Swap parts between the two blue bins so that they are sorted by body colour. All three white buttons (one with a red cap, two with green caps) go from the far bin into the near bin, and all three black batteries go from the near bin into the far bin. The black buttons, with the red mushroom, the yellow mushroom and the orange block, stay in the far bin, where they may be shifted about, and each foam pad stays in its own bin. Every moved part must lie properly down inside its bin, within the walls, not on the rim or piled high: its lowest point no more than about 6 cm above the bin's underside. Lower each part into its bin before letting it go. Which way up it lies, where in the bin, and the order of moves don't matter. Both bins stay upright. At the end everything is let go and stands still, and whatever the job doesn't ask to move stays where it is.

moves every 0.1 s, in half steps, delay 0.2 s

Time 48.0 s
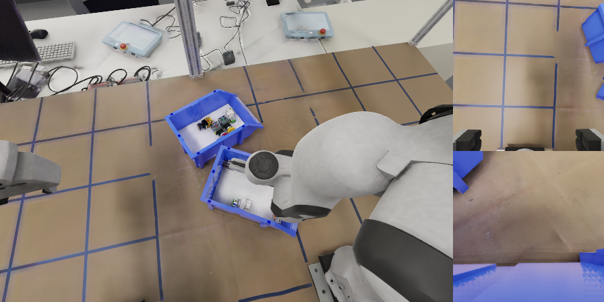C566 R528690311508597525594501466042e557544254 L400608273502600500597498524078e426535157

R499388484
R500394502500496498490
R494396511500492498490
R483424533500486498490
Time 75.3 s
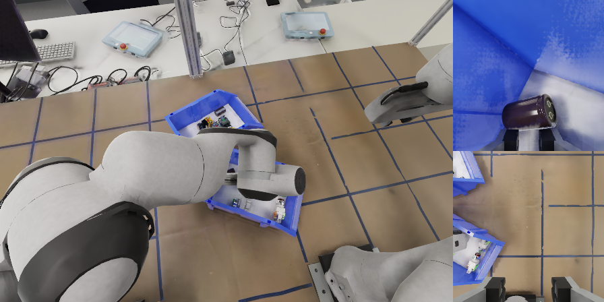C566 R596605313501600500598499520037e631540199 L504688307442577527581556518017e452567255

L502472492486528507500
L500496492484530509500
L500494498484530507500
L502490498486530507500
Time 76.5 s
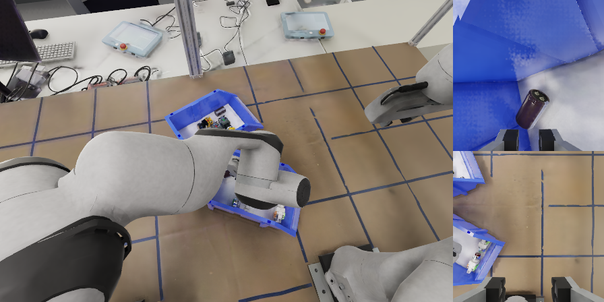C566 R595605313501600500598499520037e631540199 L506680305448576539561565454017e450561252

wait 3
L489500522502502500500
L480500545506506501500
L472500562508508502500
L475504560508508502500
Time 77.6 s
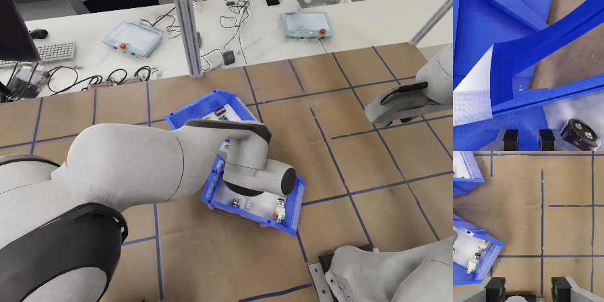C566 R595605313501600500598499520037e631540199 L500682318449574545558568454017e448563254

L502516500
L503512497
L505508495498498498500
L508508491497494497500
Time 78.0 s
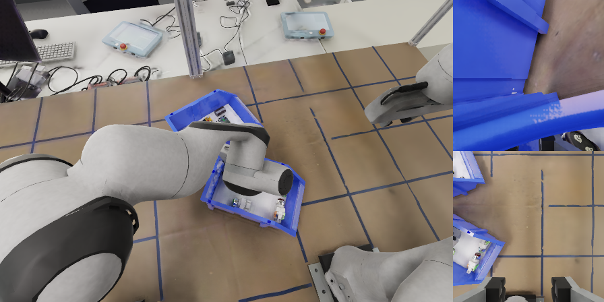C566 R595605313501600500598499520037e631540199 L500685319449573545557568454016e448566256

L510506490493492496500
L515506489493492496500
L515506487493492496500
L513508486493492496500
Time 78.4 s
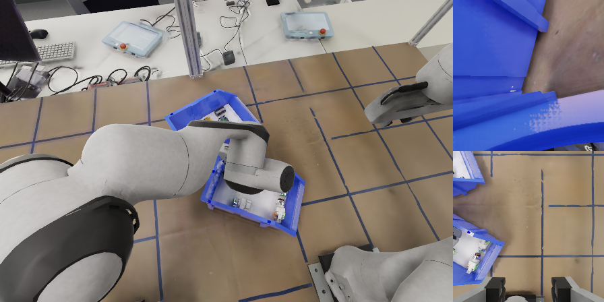C566 R595605313501600500598499520037e631540199 L501685318448575541561566455016e449566256

L512508484493492494500
L512508480493492494500
L511508478493490494500
L514508474491490494500
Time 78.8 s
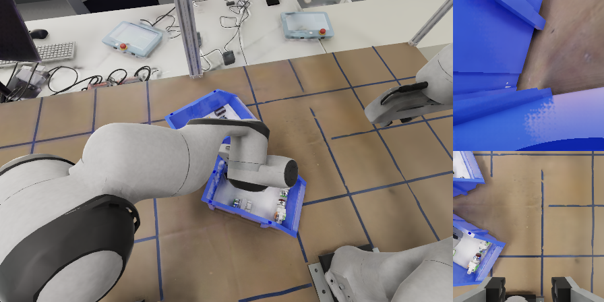C566 R595605313501600500598499520037e631540199 L502685316448578534565563456016e449566256

L514510474491490492500
L513512476491492492500
L513516476493492492500
L513518476494490490500
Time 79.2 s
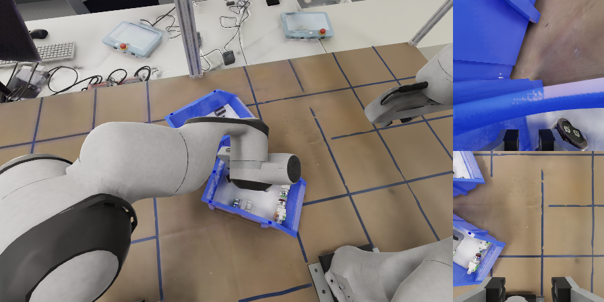C566 R595605313501600500598499520037e631540199 L504684313449581527570558458016e448566257

L513518478494490490500
L512520480492490490500
L513520478491494494500
L515522479488500497500
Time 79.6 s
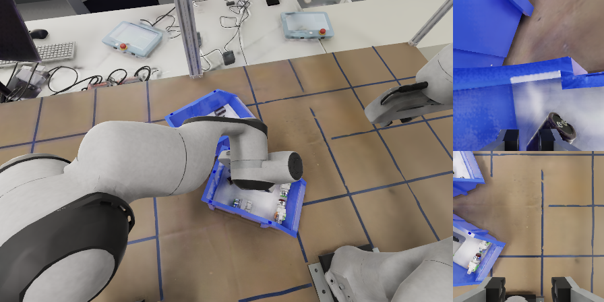C566 R595605313501600500598499520037e631540199 L506685309451585520576553461016e448567257

L515522479487502501500
L510522482487500503500
L507522485487500501500
L507524485487500501500
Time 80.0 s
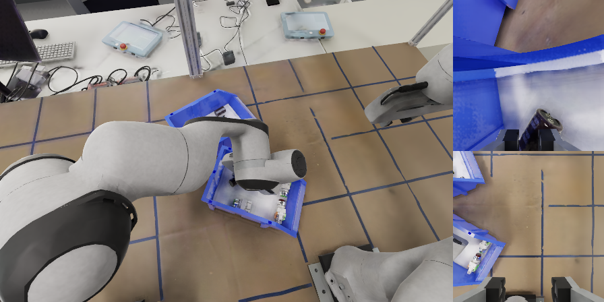C566 R595605313501600500598499520037e631540199 L510686306452587514576549457016e448568258

L507522485487500501500
L510524484487500501500
L505522487494500501500
L497520493
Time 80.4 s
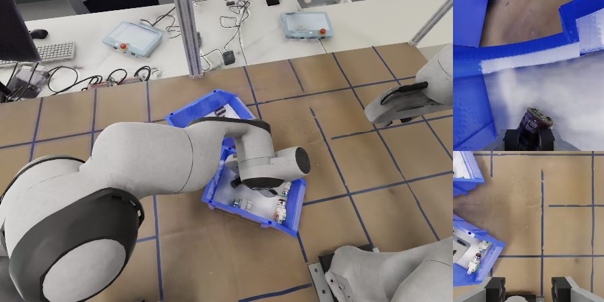C566 R595605313501600500598499520037e631540199 L512687303452587507575546452016e449571259

L497494497498502498500
L497470497498506498500
L498454491498516491500
L501448486497526487500
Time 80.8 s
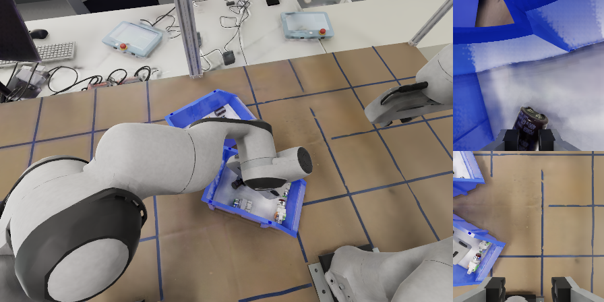C566 R595605313501600500598499520037e631540199 L512686302452587506574544450016e448569258

L500464480495530485525
L497478485495530487525
L498490491498516491514
L497496497
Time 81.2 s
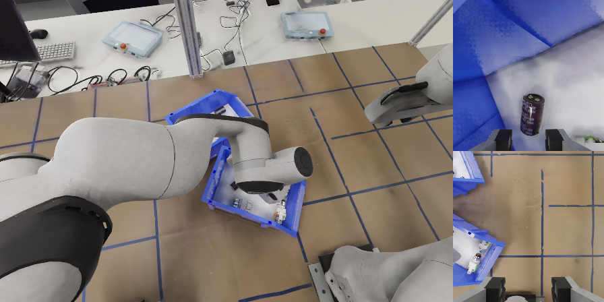C566 R595605313501600500598499520037e631540199 L513678300463592512566535434043e444561255

hold
hold
hold
hold
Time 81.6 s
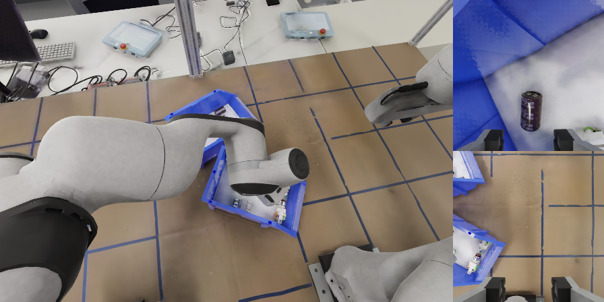C566 R595605313501600500598499520037e631540199 L513677299464592513566535433042e442560254

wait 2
L500506502500502500500
L500512502500506500500
L498512502
L498512502500504498500
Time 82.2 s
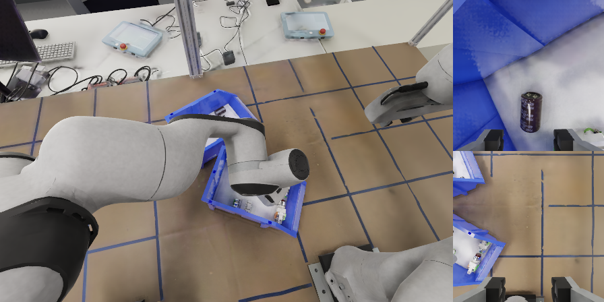C566 R595605313501600500598499520037e631540199 L513678299464592513564535432042e442560255

L497512503500506498500
L498512502498506498500
L496512501498504498500
L497510503500506498500
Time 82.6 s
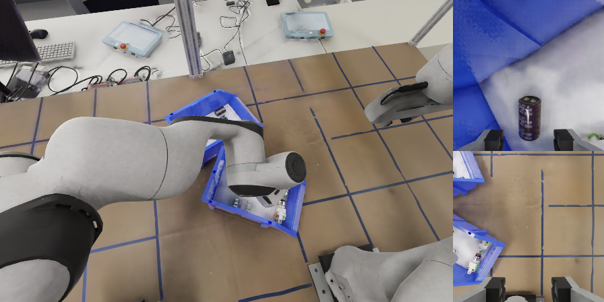C566 R595605313501600500598499520037e631540199 L513681300466593515562534430042e442561255

L495512503
L496514501500504498500
L497514503
L498510502498504498500
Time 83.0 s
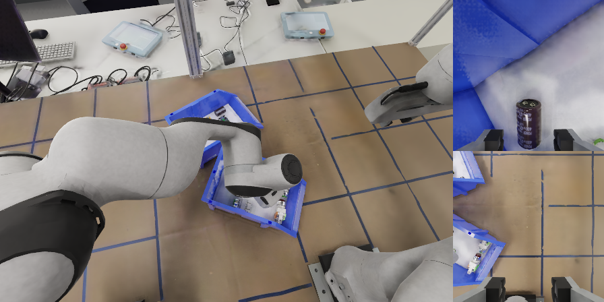C566 R595605313501600500598499520037e631540199 L512683300467593516561534428042e442562256

L498510502
L495512503500504498500
L495512503
L496512501
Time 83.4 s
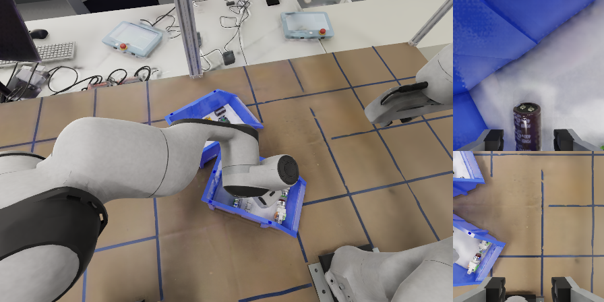C566 R595605313501600500598499520037e631540199 L512685301469594516559533426042e441563257

L495510503
L497510503500502500500
L497514503
L498514502
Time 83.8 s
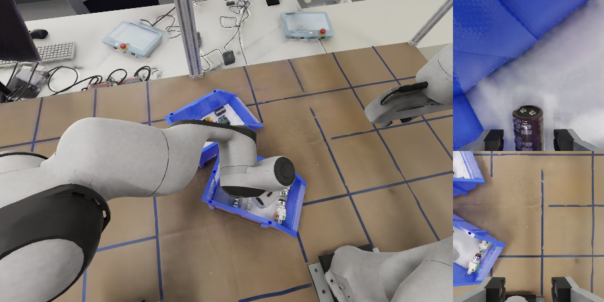C566 R595605313501600500598499520037e631540199 L511688301469594517559533426042e441564258

L498510502
L498508502
L497508503
L498508502500500500460
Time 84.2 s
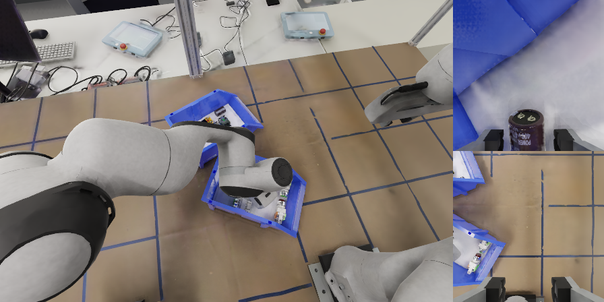C566 R595605313501600500598499520037e631540199 L510690302469594517558532425042e442566259

L500504502500500500460
L498502502500500500472
L498500500500500500472
L498500500500500500472
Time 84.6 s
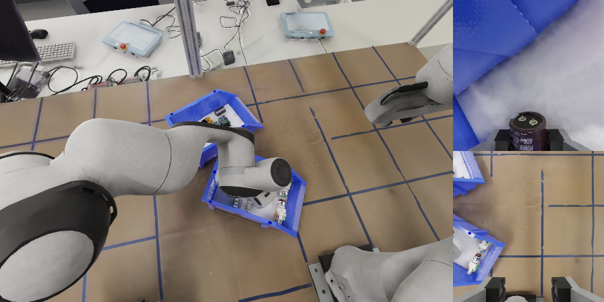C566 R595605313501600500598499520037e631540199 L510691302469594517558532425028e442564258

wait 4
L507466495
L517432489
L519396490
L510388490
L492398507496494499490
L483404521495490497490
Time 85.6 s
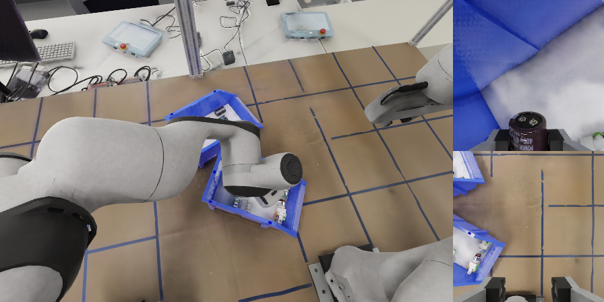C566 R595605313501600500598499520037e631540199 L513674301469593518558533426028e440557252

L475432540495484495490
L471460549495480495490
L471480549493480494490
L472488553493478494490
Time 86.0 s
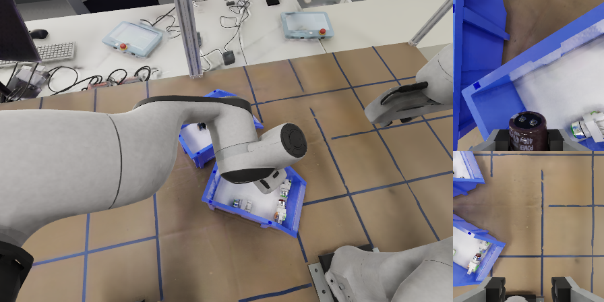C566 R595605313501600500598499520037e631540199 L508659308470595512568530433028e435550248

L472488555493476494490
L474494552493478494490
L474498554495478495490
L472498555495478495490
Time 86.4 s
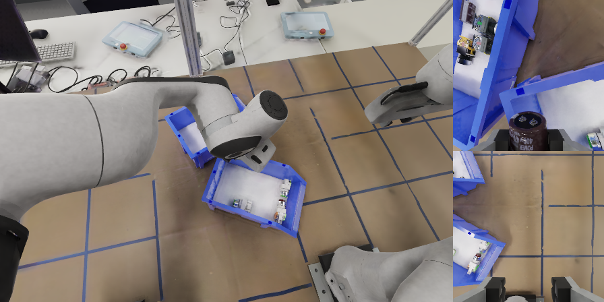C566 R595605313501600500598499520037e631540199 L501657320473596504579524444028e432552251

L474498552495478495490
L472498553493478494490
L472496553493476494490
L476496552495478493490
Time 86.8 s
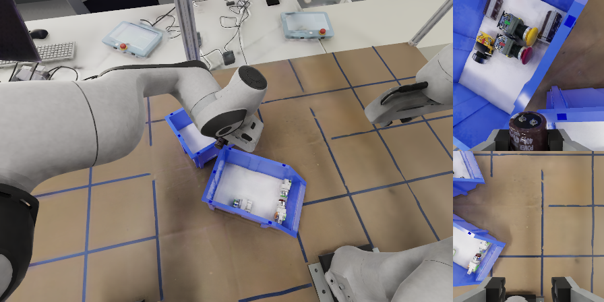C566 R595605313501600500598499520037e631540199 L494657331476597497588520458028e430556255

L474500554495478493490
L472502553493476494490
L474502554493478494490
L476510552493478492490
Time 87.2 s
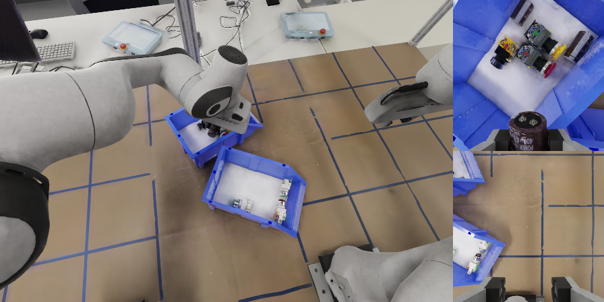C566 R595605313501600500598499520037e631540199 L487658343482598490595515474028e428562259

L475520550495478493490
L475522548495480495490
L486540528495486497490
L498556508497490497490
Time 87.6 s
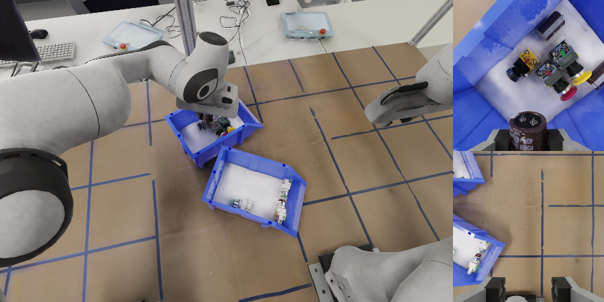C566 R595605313501600500598499520037e631540199 L480662354488598485599510489028e427570264

L502566498498492498490
L501564496
L502556490
L507550487
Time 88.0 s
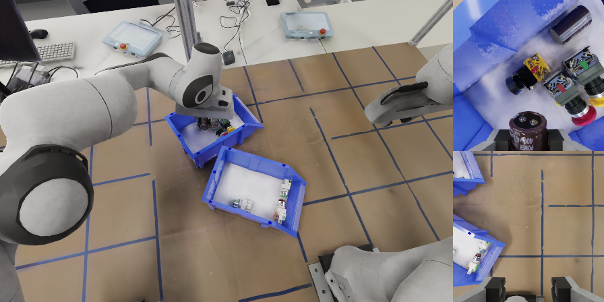C566 R595605313501600500598499520037e631540199 L479675354490598482599509495028e428577268

L506538489
L501528494
L501522496
L503524497
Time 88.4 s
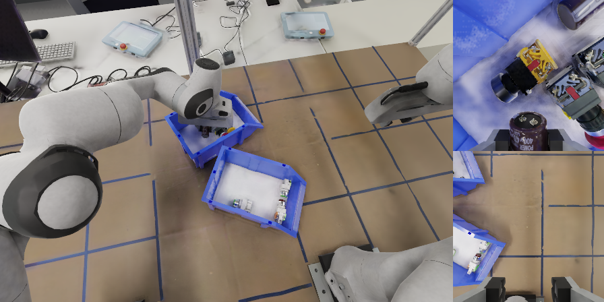C566 R595605313501600500598499520037e631540199 L479684352490598482599509495028e428580269

L503520497
L502514498
L502510498
L502512498
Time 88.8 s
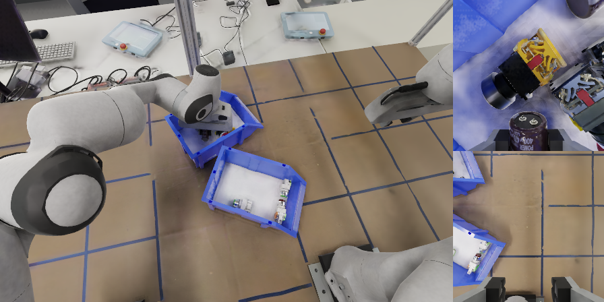C566 R595605313501600500598499520037e631540199 L479688351490598483599509495028e428582270

L503514497
L503512497
L504504499
L504498501
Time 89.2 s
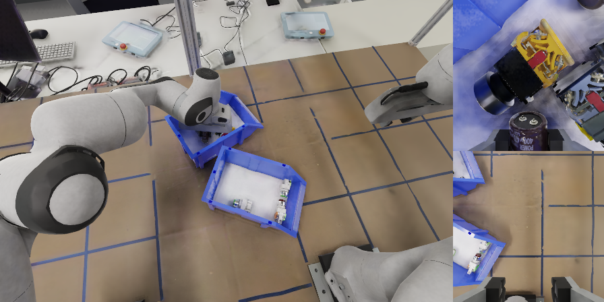C566 R595605313501600500598499520037e631540199 L478691351490598482599509495028e428583270

L504498501
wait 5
L500500500498500500514
L502500500500500500510
L502500500500500500510
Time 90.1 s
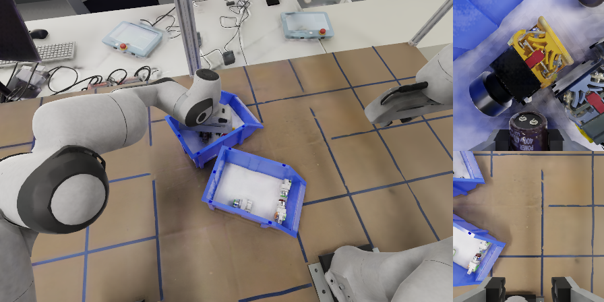C566 R595605313501600500598499520037e631540199 L479691351490598482599509495028e428583270

hold
hold
hold
hold
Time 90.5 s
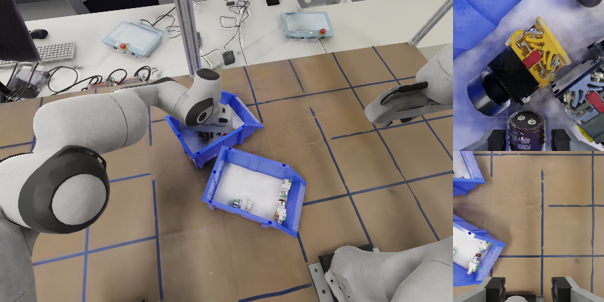C566 R595605313501600500598499520037e631540199 L479691351490598482599509495037e428581269

L501460506
L504420511
L504382509
L502382500
L481398484500498498500
L461406473503494497500
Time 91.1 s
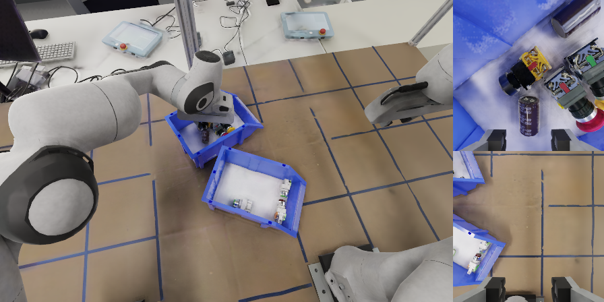C566 R595605313501600500598499520037e631540199 L480670353490598483599509495037e427572265

L441412459505492495500
L436420454507490495500
L432430446507490495500
L430432446507490495500
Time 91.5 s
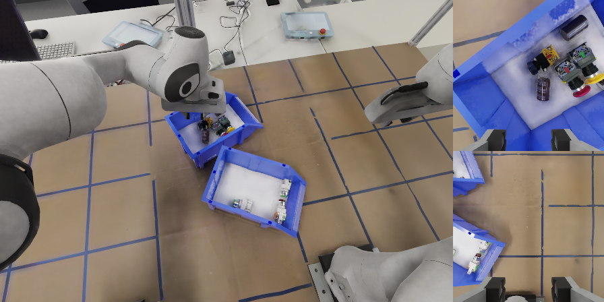C566 R595605313501600500598499520037e631540199 L469652346493599486600507501037e421556255

L427434447507490495500
L427434447507488495500
L427434447509488496500
L428432446509490496500
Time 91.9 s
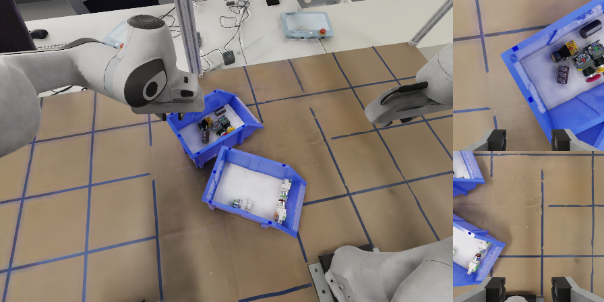C566 R595605313501600500598499520037e631540199 L454637336497599491599504511037e417540237

L430434446507490495500
L429434448508490493500
L427434449510490494500
L427434447509490496500
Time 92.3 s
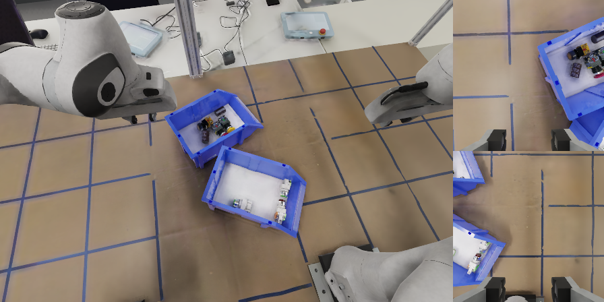C566 R595605313501600500598499520037e631540199 L439623326500600496598501519037e420531217

L460464467505494497500
L492492488
L507510504
L501502504
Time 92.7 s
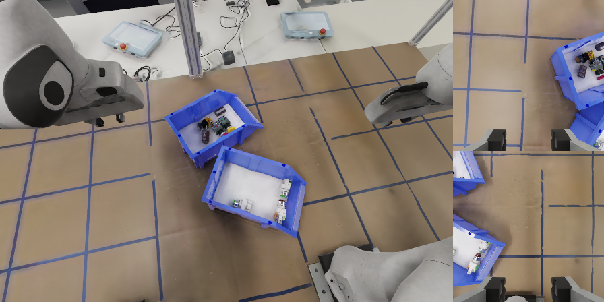C566 R595605313501600500598499520037e631540199 L429615319502600500597498524037e425527204

L500496502
hold
hold
hold
